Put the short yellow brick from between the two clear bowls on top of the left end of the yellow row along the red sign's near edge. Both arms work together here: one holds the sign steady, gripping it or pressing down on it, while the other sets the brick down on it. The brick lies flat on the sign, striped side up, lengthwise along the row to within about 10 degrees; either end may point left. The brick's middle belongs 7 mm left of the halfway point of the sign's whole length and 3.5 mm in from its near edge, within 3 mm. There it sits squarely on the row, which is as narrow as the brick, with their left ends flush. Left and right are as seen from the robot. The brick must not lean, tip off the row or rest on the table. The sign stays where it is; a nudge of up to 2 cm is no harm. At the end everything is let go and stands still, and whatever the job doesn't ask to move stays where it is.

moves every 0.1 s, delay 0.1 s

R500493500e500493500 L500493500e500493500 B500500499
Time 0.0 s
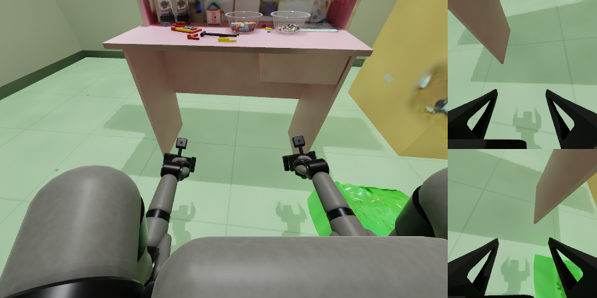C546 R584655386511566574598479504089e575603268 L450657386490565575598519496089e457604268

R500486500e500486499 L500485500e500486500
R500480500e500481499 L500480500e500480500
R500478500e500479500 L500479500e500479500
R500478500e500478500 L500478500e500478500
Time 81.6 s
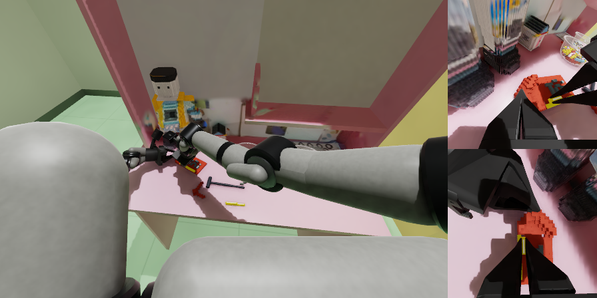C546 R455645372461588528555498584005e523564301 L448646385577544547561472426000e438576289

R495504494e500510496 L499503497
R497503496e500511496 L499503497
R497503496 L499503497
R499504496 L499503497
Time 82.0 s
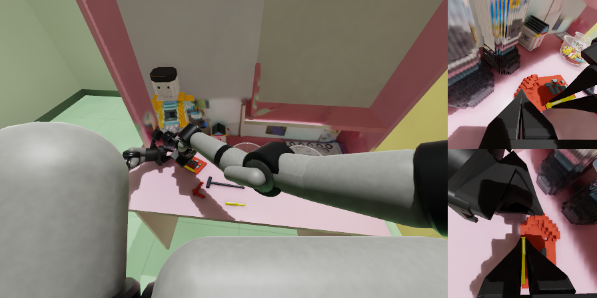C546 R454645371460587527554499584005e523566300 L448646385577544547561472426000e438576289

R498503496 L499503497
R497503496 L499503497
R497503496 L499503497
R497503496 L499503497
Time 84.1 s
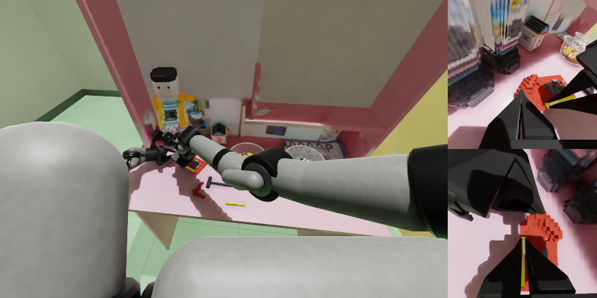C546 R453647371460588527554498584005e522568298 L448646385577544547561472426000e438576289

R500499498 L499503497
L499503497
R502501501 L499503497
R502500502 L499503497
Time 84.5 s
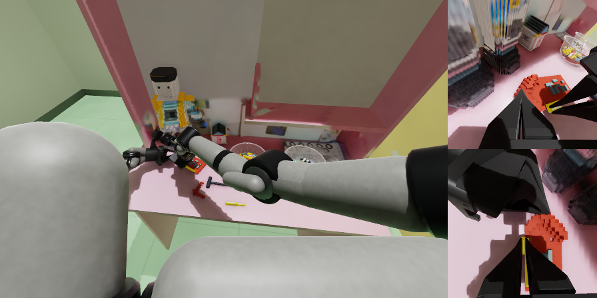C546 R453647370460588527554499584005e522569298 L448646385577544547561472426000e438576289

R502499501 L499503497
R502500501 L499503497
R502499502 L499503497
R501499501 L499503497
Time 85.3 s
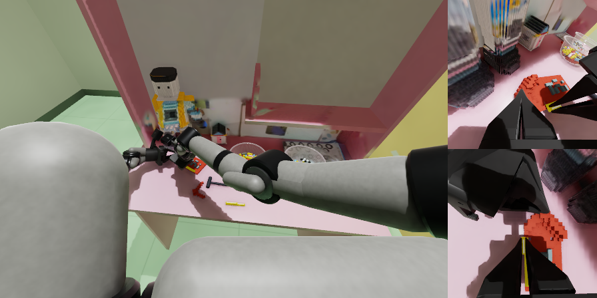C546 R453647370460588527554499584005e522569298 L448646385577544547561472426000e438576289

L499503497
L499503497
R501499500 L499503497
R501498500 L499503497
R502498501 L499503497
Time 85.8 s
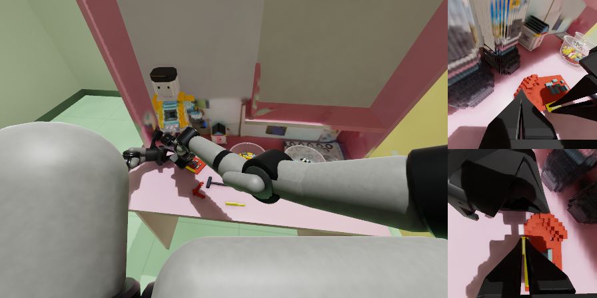C546 R453647370460588527554498584005e522569298 L448646385577544547561472426000e438576289

R503498502 L499502497
R503499502 L499503497
R502500501 L500503497
L499502497
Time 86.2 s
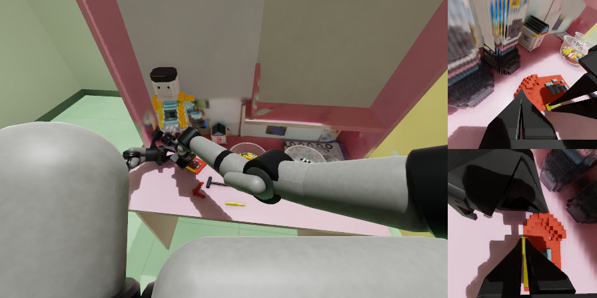C546 R453647370460588527554498584005e523569298 L448646385577544547561472426000e438576289

L499503497
L500503497
L499503497
L499502497
L499502497
L500502497
L500503497
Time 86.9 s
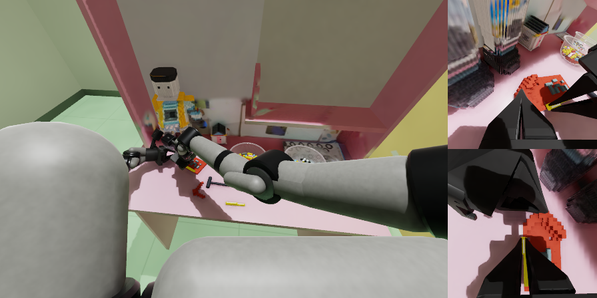C546 R453647370460588527554499584005e523569298 L448646385577544547561472426000e438576289

R500498501 L500502497
R501497501 L499502497
R501497501 L500502498
R501498501 L500502498
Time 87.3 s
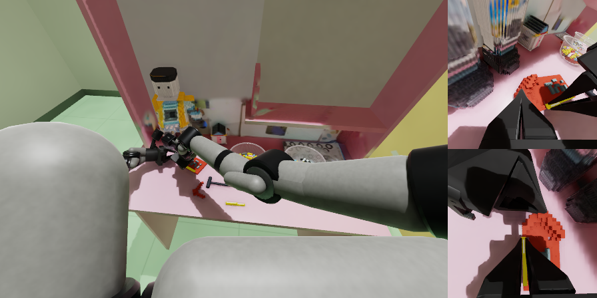C546 R454647370460588527554498584005e523569298 L448646385577544547561472426000e438576289

R500499501 L498502498
L499502498
L499502498
L499502498
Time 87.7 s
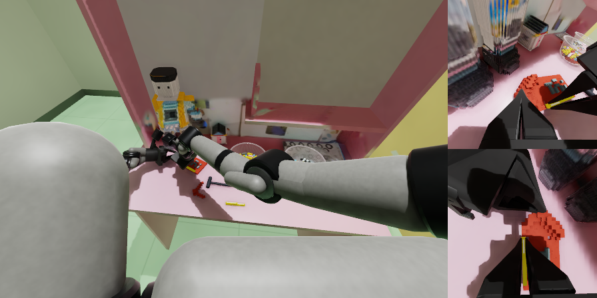C546 R454647370460588527555499584005e523569298 L448646385577544547561472426000e438576289

L499502498
L499502498
L499502498
L499502498
L499502498
L499502498
R500500500500500500518 L499502498
R500499500500500500518 L499502498
R500500500500500500515 L499502498
L499502498
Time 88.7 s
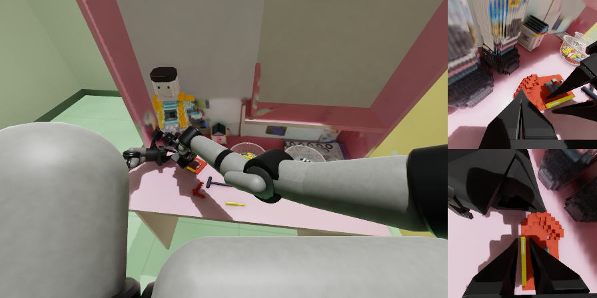C546 R454647371461588527554498584021e523569298 L448646385577544547561472426000e438576289

L499502499
R499498500 L499502498
L499502498
R500495500 L500501498
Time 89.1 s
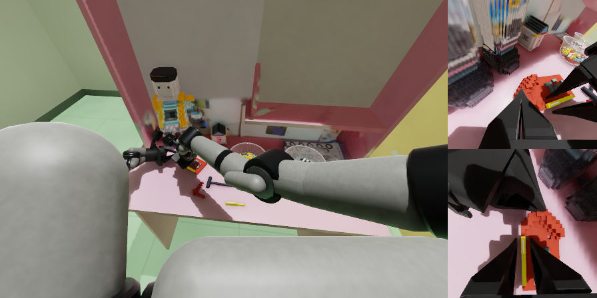C546 R454647370461588527554498584022e523569298 L448646385577544547561471426000e438576289

R499490501 L499500498
R501487501 L499498499
R503486501 L499496499
R503483497 L499491500
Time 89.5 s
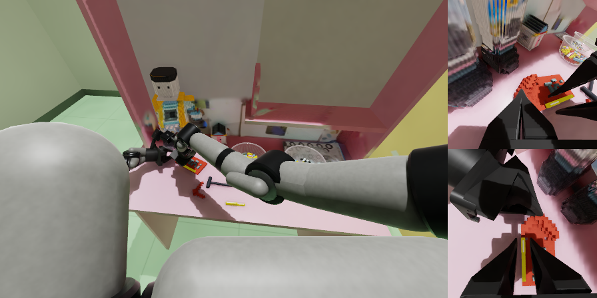C546 R453643371460588528554498584022e525571298 L449646384577544546561471426000e437576288

R504481494 L498487501
R505482487 L492480499
R508485482 L488472500
R508493482 L483469501503499500500
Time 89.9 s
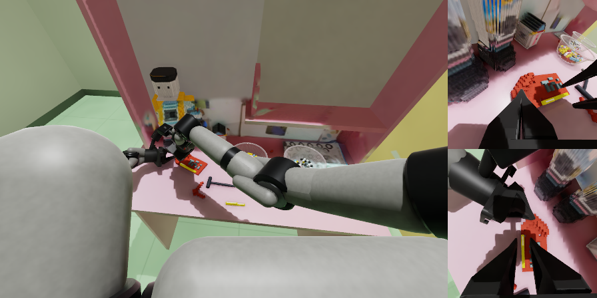C546 R454633369460587529554497584022e529575297 L448644381577546544561469427000e432575284

R507499488 L484473501503499500500
R505500491 L489479500
R503499492 L493483501
R502499494e506500501 L494483503
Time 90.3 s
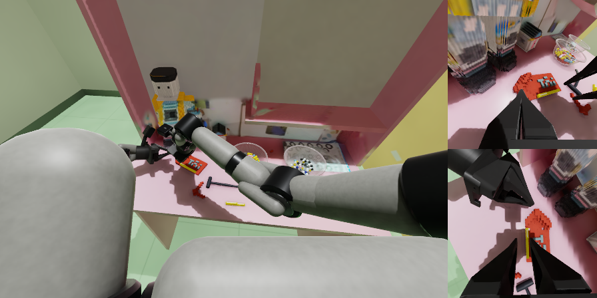C546 R456630365460587528554498584022e532579295 L443638379577546545561469427000e426571280

R503501494e506499502 L495483503
R504499496 L496483503
R504497498 L496484503
R502497497 L495483504
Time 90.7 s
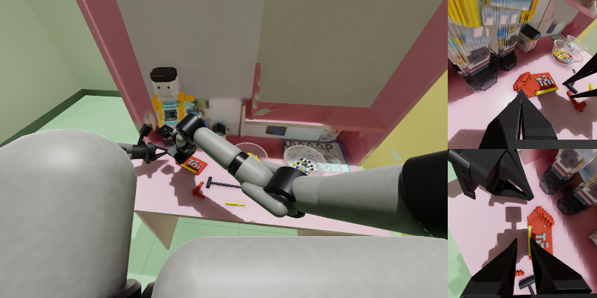C546 R456630363460588527554499584022e534580295 L441635378577546545561470427000e424570278

R502498497 L497485505
R502500498 L499487506
R502501498 L501488506
R502501498 L502488506
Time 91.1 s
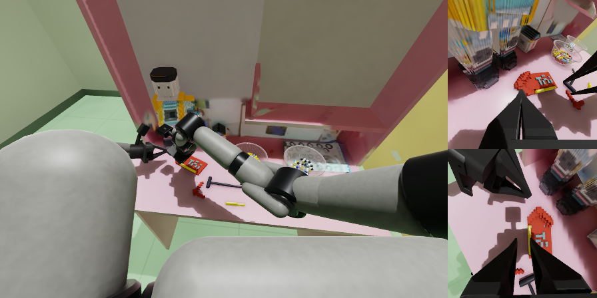C546 R456629362460587528554498584022e534580295 L440634378576546545561470427000e423569277

R501501498 L501488506
R501501498 L499491505
L499493504
L499494503
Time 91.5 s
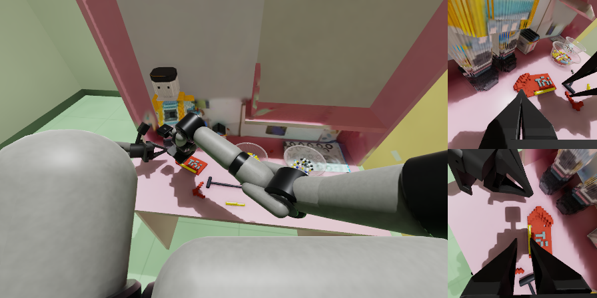C546 R457629362460588528554498584022e535580295 L440633378577545546561470427000e423569277

L500496502
L500497501
L500498501
hold
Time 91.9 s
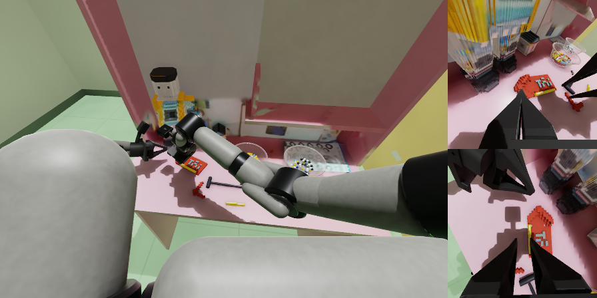C546 R457630362461588528554498584022e535580295 L440632379577545546561470427000e423568277

hold
hold
hold
hold
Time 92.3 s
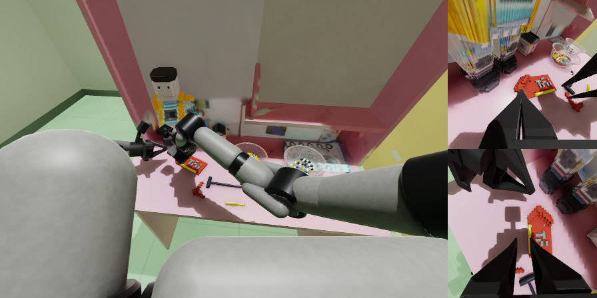C546 R457630362461588528554498584022e535580295 L440632379577545546561470427000e423568277

hold
hold
hold
hold
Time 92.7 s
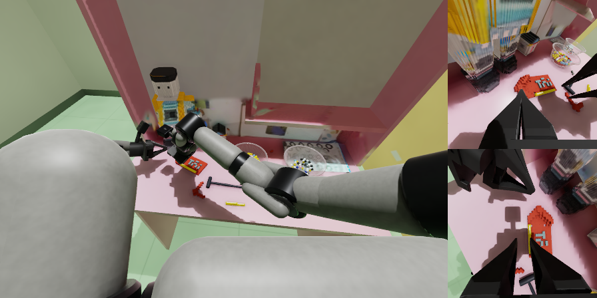C546 R457630362461588528554498584022e535580295 L440632379577545546561470427000e423568277

hold
hold
hold
hold
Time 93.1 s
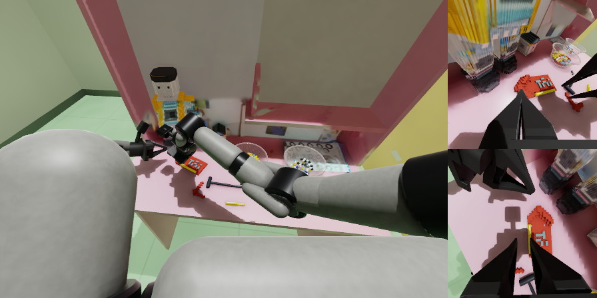C546 R457630362461588528554498584022e535580295 L440632379577545546561470427000e423568277

done
